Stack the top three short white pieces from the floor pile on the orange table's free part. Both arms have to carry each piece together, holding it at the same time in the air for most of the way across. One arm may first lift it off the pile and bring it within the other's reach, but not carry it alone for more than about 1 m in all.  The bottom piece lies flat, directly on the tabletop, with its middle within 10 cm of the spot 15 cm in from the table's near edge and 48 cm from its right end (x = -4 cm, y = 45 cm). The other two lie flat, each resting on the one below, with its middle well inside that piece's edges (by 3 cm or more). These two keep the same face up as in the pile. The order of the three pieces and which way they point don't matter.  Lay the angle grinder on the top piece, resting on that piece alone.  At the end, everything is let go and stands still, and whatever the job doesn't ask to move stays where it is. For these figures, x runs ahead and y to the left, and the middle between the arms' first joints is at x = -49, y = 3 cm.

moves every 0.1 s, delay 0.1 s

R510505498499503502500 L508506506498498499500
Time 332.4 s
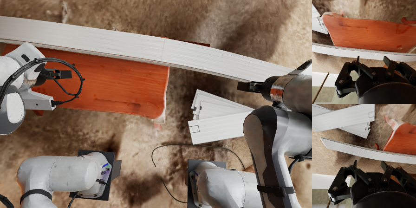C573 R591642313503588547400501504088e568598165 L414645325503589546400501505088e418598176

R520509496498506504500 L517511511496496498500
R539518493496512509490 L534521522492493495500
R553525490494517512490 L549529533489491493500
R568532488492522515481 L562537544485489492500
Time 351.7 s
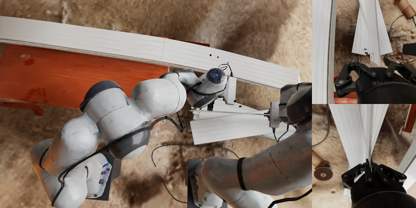C573 R674752312492598519510481598009e613600270 L583731326524597504484508402088e479609275

R491448502492505503491 L502500502
R494450494496502502491 L502500502
R495452488498502503491 L502500502
R493458487499502503491 L502500502
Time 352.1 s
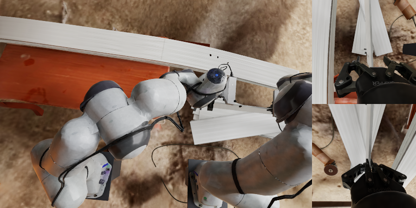C573 R673741316493599511513490599009e604595272 L583731326524597504484508402088e479609275

R489464488499501503491 L502500502
R488472490 L503500501500500499492
R488479491498501502491 L503500500500500499492
R489483492498501502491 L503500500500500499470
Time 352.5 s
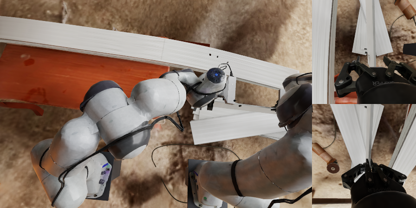C573 R673735315492599512514489598009e602591268 L582730327524597504484508402084e479609275

R490485492498501502491 L503500500500500499478
R491486493 L503500500500500499479
R492485493 L503500500500500499494
R493485493 L503500500
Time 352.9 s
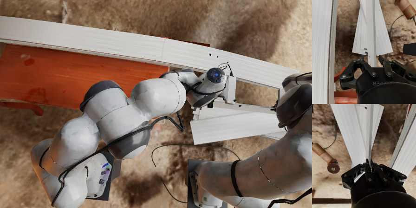C573 R673735315492599512514489598009e601590268 L582730327524597505485508402058e479609275

R493485493 L503500499
R493485493 L502501499
R493485493 L502501499
R493485493
R493486494
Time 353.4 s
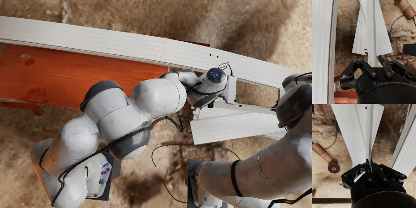C573 R672734314492599511514490599008e601590267 L583730327525597504485508402058e479609274

R493489496
R495493498 L501501500500500500460
R498498499 L501501501500500500460
L501501501500500500460
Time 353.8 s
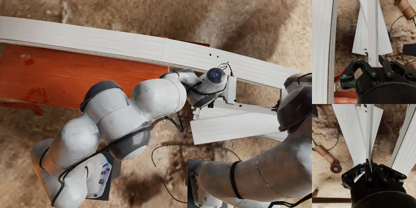C573 R671730313491599511515491598008e599588265 L583730327525597504485508402048e479609274

R502503500 L501501500500500500460
R502504500 L501501501500500500475
R502504500 L501501501500500500486
R502504500 L501501501500500500492
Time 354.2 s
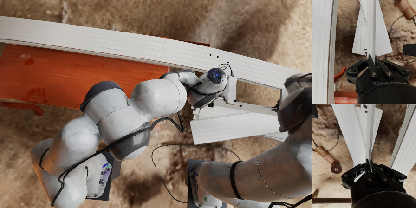C573 R670730313491599511516491598009e599587264 L583730327525597504485508402009e479609274

R502504500 L501501501500500500492
R502504500 L501501501500500500492
R502504500
R502504500
R502504500
R502504500
R502504500
R502503501
R502502501
R502501502
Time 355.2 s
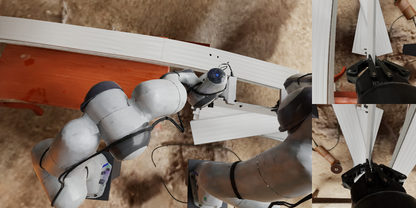C573 R670731313490599510515491598008e599587265 L583730327524597504485508402009e479609274

R503501502
R503500502
R502500502
R502500502
R502500502
R502500501
R497489502 L497489501
R493477503 L493478502
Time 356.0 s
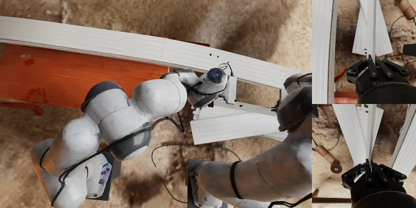C573 R670731313491599510515491599008e599587264 L583730327524597505485508401009e479609274

R486455506 L486457505
R478434509 L478437508500501499492
R466415514502502500491 L466418512
R456405517503502501491 L456408514
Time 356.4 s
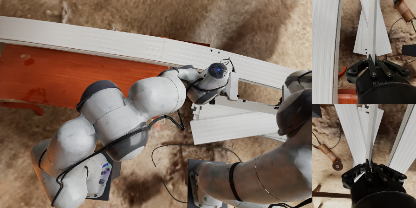C573 R670721315493599507513494599009e595584260 L583722330525597504486508401009e476605273

R444406522503502501491 L444409517500501499492
R437411525503502501491 L436414519
R430423531503501502491 L429426524
R426433537504501502491 L425437527501501500492
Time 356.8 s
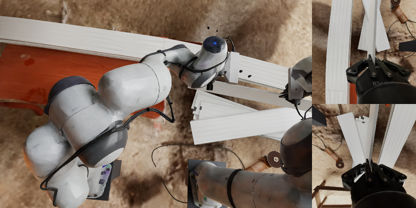C573 R658695323494600508514493599009e587575243 L571695340527596504486509401009e464593271

R422447543504501501491 L420451531502500500492
R420456547503501501491 L418461534
R419467550503501501491 L417473536502500500492
R419474553 L417481539
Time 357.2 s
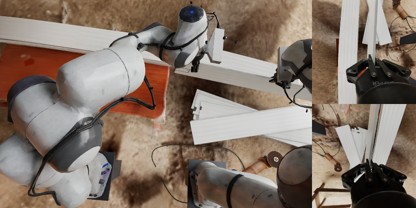C573 R637680337494599512514489598009e582573234 L550679354527596506486510402009e453585268

R420479555502500501491 L418487540502500500492
R421482558502500501491 L418490542
R421485560503500501491 L419492543503499500492
R421487563 L418494544
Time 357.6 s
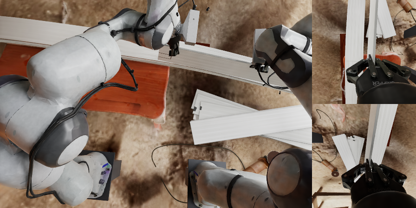C573 R613675353494599514513487598009e578573237 L527675370528596508485512402009e445582269

R419489562503500501491 L417494543
R418489561503500502491 L415494543503499500492
R416490557503501502491 L414494541
R415490554503501502491 L413495538503500500492
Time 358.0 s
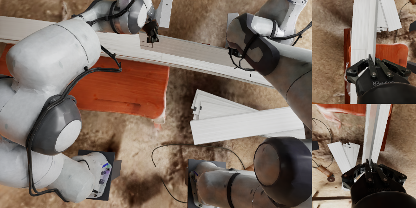C573 R589673370495599516512485598009e575574245 L503673386528595511487515402009e439582272

R413491548503501501491 L411496534
R412492544503501501491 L410498531502500500492
R410493538503502501491 L408500525502500500492
R409495533503502501491 L407502520503500500492
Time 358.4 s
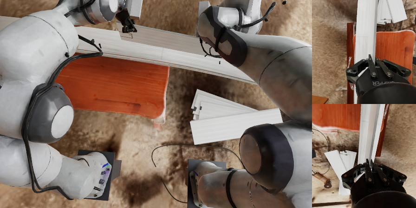C573 R562671382494598518511482598009e570577254 L476671397528595514488518402009e434582274

R407497525504502501491 L406504513503500500492
R405498519504502501491e473513521 L404505506503500500492
R404499510504502501491e471511516 L403507497504500500492
R404500503504501500491 L402508490504500500492
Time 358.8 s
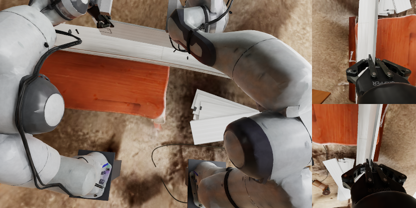C573 R534671388494597522511479597009e564580260 L447671403528594517487521403009e427582275

R404501495504501500491 L403510480504499500492
R405501489504500500491 L403510472504499500492
R406501482504500501491 L404509464504498500492
R407501477504500501491 L405509459504498500492
